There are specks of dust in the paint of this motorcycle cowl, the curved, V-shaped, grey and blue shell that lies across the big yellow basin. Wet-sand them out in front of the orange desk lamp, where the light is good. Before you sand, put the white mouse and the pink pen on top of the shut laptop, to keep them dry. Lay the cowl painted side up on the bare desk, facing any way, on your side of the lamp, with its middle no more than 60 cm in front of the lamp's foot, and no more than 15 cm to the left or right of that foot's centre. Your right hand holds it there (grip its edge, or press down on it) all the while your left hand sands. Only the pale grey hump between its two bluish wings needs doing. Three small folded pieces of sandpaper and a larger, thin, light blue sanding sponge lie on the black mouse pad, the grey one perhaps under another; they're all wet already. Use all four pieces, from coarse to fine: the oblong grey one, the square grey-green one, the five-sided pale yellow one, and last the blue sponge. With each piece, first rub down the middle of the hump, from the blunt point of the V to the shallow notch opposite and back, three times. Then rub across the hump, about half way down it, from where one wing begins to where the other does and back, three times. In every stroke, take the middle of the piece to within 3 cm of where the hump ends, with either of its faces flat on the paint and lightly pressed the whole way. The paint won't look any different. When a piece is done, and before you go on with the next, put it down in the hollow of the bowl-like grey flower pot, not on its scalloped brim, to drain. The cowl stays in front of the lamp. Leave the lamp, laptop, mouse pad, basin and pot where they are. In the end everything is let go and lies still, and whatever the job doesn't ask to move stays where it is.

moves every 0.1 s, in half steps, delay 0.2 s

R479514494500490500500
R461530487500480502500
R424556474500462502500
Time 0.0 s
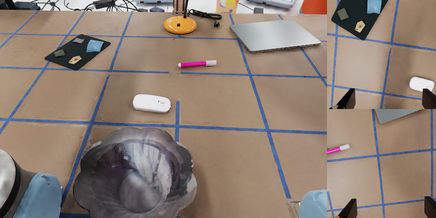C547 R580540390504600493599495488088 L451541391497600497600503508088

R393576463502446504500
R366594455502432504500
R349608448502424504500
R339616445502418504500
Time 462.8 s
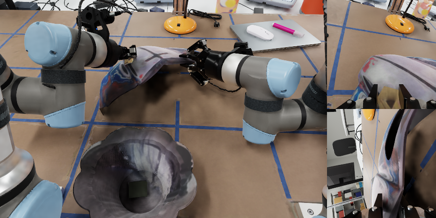C547 R517599390439534571513593466022 L478597393532557576594472481031

R502504500 L496506496
R502504500 L498506496
R502504500 L500506498
R502504500 L500506498
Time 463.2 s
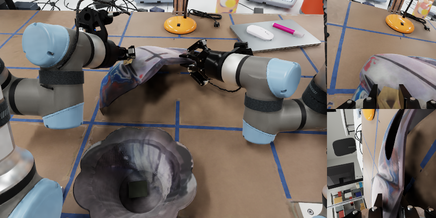C547 R517599390439534571513593466022 L477597392533557575594472481031

R502504500 L500506498
R502504500 L500506498
R502504500 L500506498
R502504500 L500506498
R502504500 L500506498
R502504500 L500506498
R502504500 L500506498
R502504500 L500506500
R502504500 L502504502
R502504500 L504502504
R502504500 L508500505
R502504500 L511500509500500502490
R502504500 L515498509
R502504500 L515498511
R502504500 L517500511500500502490
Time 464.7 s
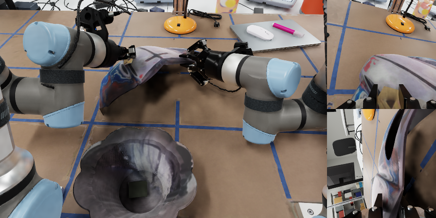C547 R517599390439534571513593466022 L477597393532557575594472481031

R502504500 L517500511
R502504500 L517502513498498504490
R502504500 L517502511
R502504500 L519504510
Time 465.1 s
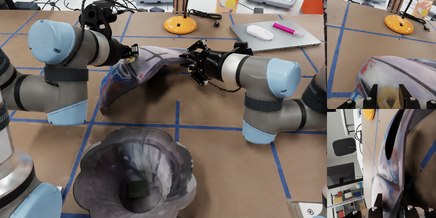C547 R517599390439534571513593466022 L479597394532557576594473481031

R502504500 L519502510
R502504500 L521502512498500504490
R502504500 L521502510
R502504500 L519500510496500504490
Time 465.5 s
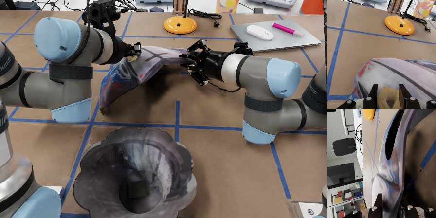C547 R517599390439534571513593466022 L481596395530557576595474482031

R502504500 L521500512497500506490
R502504500 L521500512497500506490
R502504500 L521500510497500506490
R502504500 L519500510496500504490
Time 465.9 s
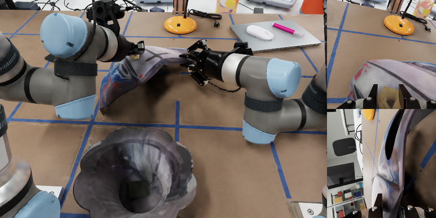C547 R517599390439534571513593466022 L482596397529558576595475482031

R502504500 L519500508494500504490
R502504500 L519500508494500504490
R502504500 L519500508495500506490
R502504500 L519500510495500506490
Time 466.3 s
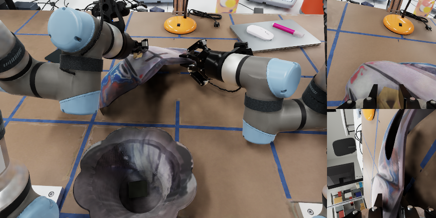C547 R517599390439534571513593466022 L484596398528560575596477483030

R502504500 L521500510495500508490
R502504500 L521500512493498511490
R502504500 L523500512491498513490
R502504500 L527500516489498515490
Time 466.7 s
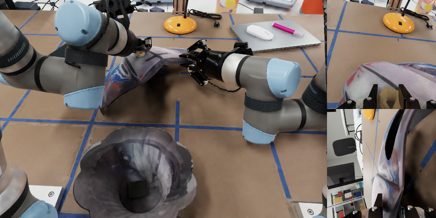C547 R517599390439534571513593466022 L486595399526562574596479483030

R502504500 L527500514489498515490
R502504500 L525500512487498515490
R502504500 L523502510487498515490
R502504500 L523502512487498517490
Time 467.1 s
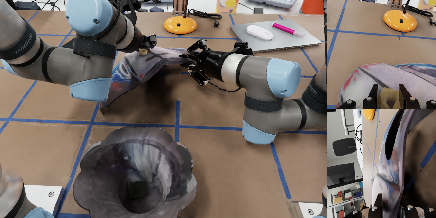C547 R517599390439534571513593466022 L488595401522566572597483485030

R502504500 L523502512487498517490
R502504500 L521502512487498517490
R502504500 L519502510487498517490
R502504500 L521504510487498517490
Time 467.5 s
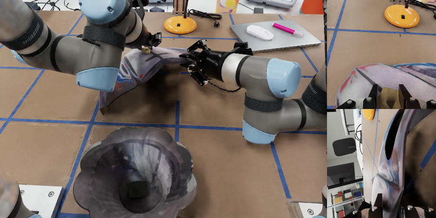C547 R517599390439534571513593466022 L490595402517570569599489487031

R502504500 L519504510487498517490
R502504500 L521506510487498517490
R502504500 L521506512487498517490
R502504500 L521508512487498517490
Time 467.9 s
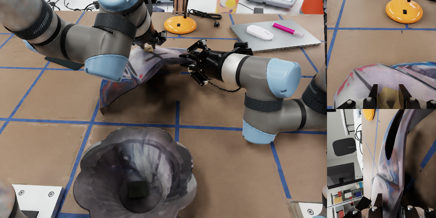C547 R517599390439534571513593466022 L493595403511575565599495488031

R502504500 L521508514487498517490
R502504500 L523510516487498517490
R502504500 L525512516487498517490
R502504500 L521512514489498513490
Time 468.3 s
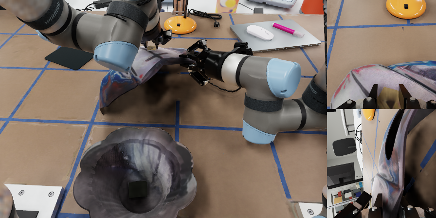C547 R517599390439534571513593466022 L495596405505579562599501490031

R502504500 L521512512491498513490
R502504500 L521512512491498511490
R502504500 L519512510491498511490
R502504500 L519512510491498511490
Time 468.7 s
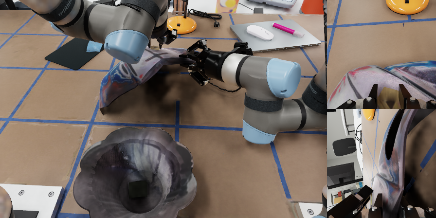C547 R517599390439534571513593466022 L497597407500582558599507490031

R502504500 L517512511493498509490
R502504500 L515510509493498509490
R502504500 L515512509493500509490
R502504500 L513510507495500506490
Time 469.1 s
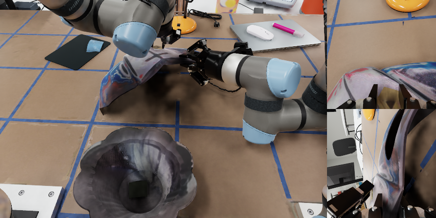C547 R517599390439534571513593466022 L499598408496583555599510491031

R502504500 L512510505495500506490
R502504500 L510510505495500506490
R502504500 L510510505494500504490
R502504500 L510510503494500504490
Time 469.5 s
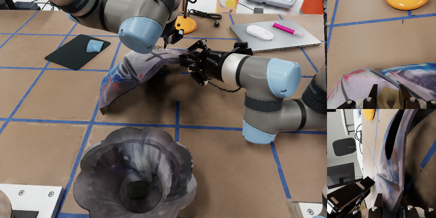C547 R517599390439534571513593466022 L501598409494584553599513491031

R502504500 L510508503496500504490
R502504500 L508508503
R502504500 L508508503496500504490
R502504500 L508508503
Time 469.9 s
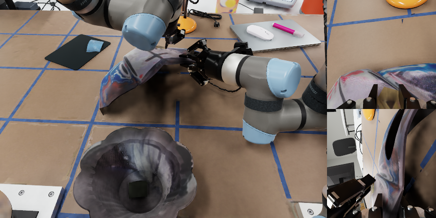C547 R517599390439534571513593466022 L502599410492585552599515491031

R502504500 L508508503496498504490
R502504500 L506506501
R502504500 L506506501
R502504500 L506506503496500502490
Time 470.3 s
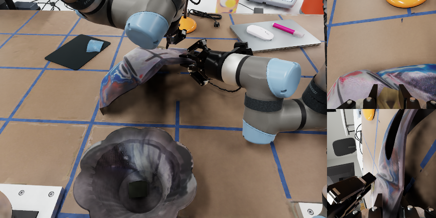C547 R517599390439534571513593466022 L502599411491585551598516491030

R502504500 L508508503
R502504500 L508508503496500502490
R502504500 L506506503
R502504500 L506506501
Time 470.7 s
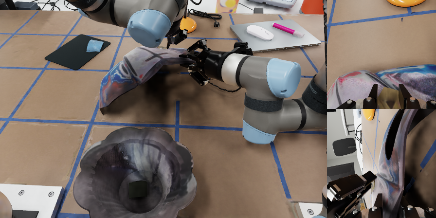C547 R517599390439534571513593466022 L503600411490586550598517492030

R502504500 L504504500
R502504500 L502504500
R502504500
R502504500
